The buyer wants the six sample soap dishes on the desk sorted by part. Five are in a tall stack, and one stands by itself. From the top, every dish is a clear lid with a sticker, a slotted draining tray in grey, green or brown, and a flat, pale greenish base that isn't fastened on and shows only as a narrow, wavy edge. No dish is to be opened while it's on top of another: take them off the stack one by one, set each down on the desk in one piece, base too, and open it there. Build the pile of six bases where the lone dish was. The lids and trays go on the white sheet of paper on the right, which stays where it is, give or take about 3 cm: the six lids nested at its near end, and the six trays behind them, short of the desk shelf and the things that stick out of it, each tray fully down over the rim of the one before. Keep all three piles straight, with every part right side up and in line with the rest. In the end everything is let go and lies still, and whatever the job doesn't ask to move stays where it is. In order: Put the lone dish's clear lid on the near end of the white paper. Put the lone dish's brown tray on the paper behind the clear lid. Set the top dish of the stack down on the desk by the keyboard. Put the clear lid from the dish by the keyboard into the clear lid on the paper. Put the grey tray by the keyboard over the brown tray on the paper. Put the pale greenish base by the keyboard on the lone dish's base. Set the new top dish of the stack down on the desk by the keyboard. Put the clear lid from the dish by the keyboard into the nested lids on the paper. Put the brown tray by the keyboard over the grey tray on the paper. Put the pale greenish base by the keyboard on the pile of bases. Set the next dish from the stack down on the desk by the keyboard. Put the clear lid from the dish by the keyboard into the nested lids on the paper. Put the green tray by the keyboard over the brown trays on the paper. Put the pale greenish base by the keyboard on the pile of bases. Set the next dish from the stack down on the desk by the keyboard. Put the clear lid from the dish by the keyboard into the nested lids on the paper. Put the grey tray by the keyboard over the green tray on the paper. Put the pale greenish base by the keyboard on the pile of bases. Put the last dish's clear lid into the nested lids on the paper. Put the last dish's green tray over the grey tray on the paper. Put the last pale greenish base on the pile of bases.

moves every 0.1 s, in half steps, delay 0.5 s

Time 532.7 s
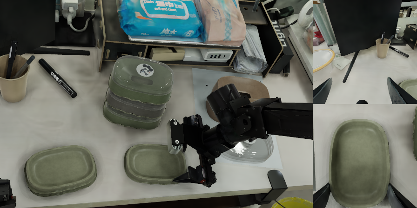C550 R547688363446584497494500600082 L445655332470513594595503530088

R441460476500490498500
R438466473498490498500
R463482481
R461494481498496498500
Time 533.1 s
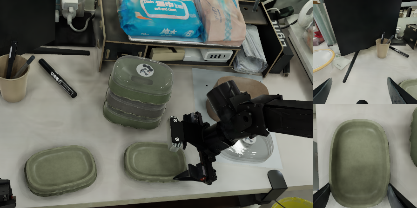C550 R545685363446584496492499600082 L445655332470513594595503530088

R447498479498494498500
R429494476500490498500
R452494482500494498500
R453500490500494498500
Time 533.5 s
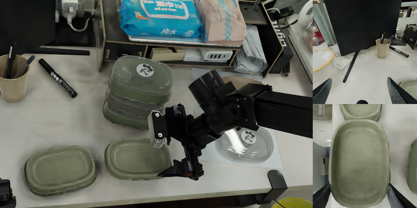C550 R534677359445583493485498599082 L445655332470513594595503530088

R441502492500492498500
R428504492500490498500
R451502490500492498500
R459500501500494498500
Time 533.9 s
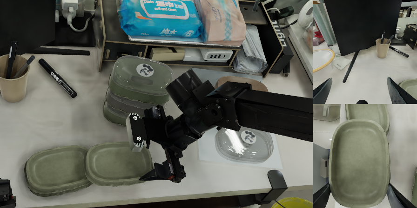C550 R522676354446583489478499598082 L445655332470513594595503530088

R456500507500494498500
R454500506500494500500
R462502499500494498500
R469498501
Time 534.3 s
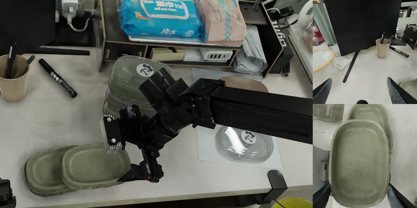C550 R512677353447584486473499596082 L445655332470513594595503530088

R480498501
R486502502500498498500
R487504504
R487504502500496498500
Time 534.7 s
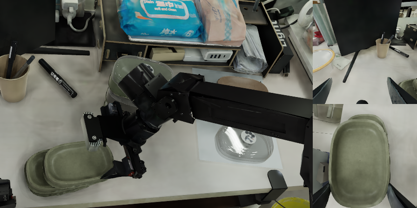C550 R504677355448584484470499595082 L445655332470513594595503530088

R488504500
R488504500
R486504500502496500500
R490500500
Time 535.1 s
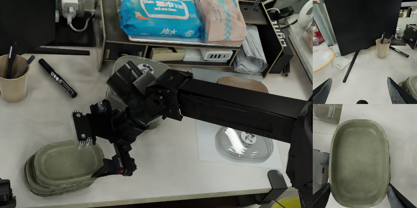C550 R499678355448584483468500595082 L445655332470513594595503530088

R496498499
hold
hold
hold
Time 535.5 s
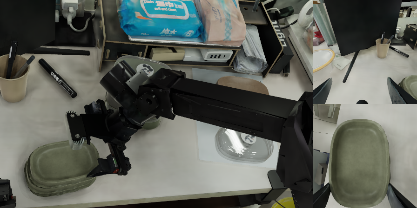C550 R497679356449584482467500594082 L445655332470513594595503530088

hold
hold
R498502500
R498506500500498500500
R498506500500498500514
R500504500500498500507
R500502500500500500505
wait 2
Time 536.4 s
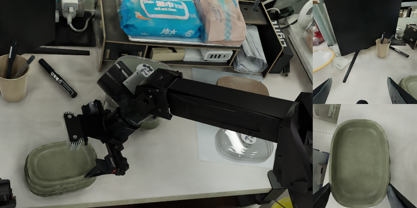C550 R496679355449584482465499594082 L445655332470513594595503530088

hold
hold
hold
hold
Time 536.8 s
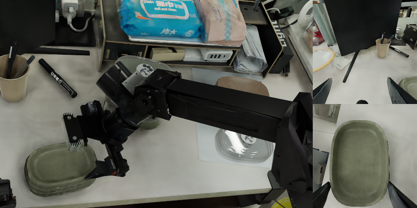C550 R496680356449584482465499594087 L445655332470513594595503530088

hold
R506484501
R510466502
R524452502500502500500
R532442505502506502500
R552458503500508502500
R571476500500512502500
R567484499500512502500
R564482505501514504500
R566484503501514504500
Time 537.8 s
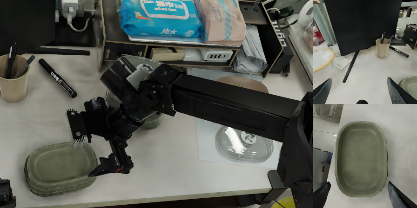C550 R498675356449584482466499594087 L445655332470513594595503530088

R573486502499514504500
R548488504501510504500
R547488508501510504500
R557488512499512504500
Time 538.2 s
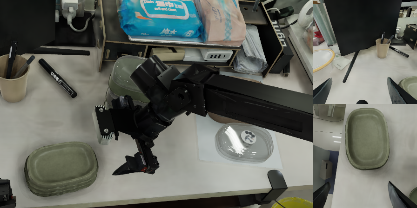C550 R511672355448584485472500596087 L445655332470513594595503530088

R572486518499516504500
R548490514499510504500
R541490523501510504500
R545490534499510504500
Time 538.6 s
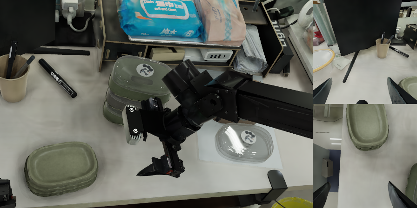C550 R524670355446584490480499598087 L445655332470513594595503530088

R557488548501516504500
R549488555500514502500
R540488562500512502500
R532490562499512504500
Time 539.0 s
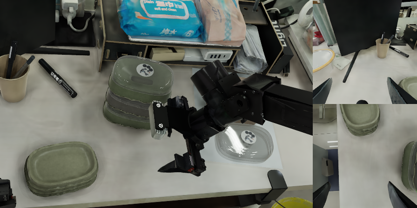C550 R534669358445583494489499599087 L445655332470513594595503530088

R528494564497512504500
R525492567498512502500
R521490565500510502500
R511492565500510502500
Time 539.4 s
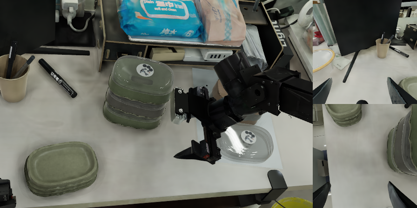C550 R543668368444583501499498600087 L445655332470513594595503530088

R500494561497510504500
R496496548497508504500
R483500526496504501500
R471500513
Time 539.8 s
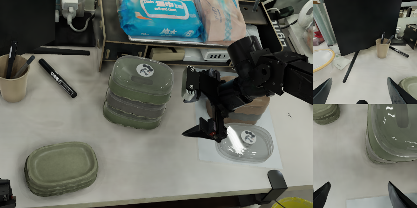C550 R549666383443582507509498600087 L445655332470513594595503530088

R468502507498502502500
R477502506
R482500509
R484500509
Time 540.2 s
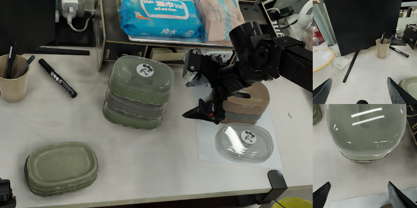C550 R549666393443581510514498599087 L445655332470513594595503530088

R486500510
R486500510
R486500510
R491498507
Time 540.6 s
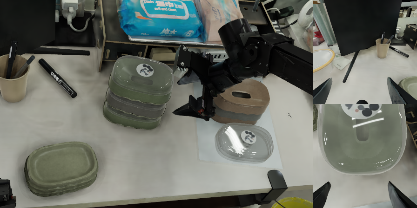C550 R544667394442581508514500599087 L445655332470513594595503530088

R497498506
R501496506
R501498504
R501498504
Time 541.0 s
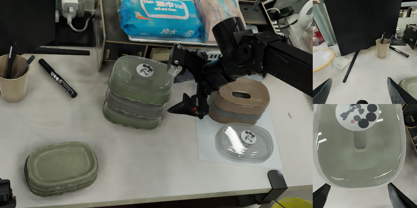C550 R541667395442581508514500599087 L445655332470513594595503530088

R501498504
hold
hold
hold
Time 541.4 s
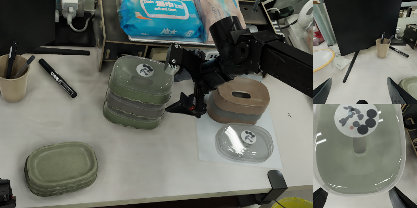C550 R540667395442581509514499599087 L445655332470513594595503530088

R498502502
R495504503500496500500
R489504504
R484502501500494500500
R480500499
R480498499
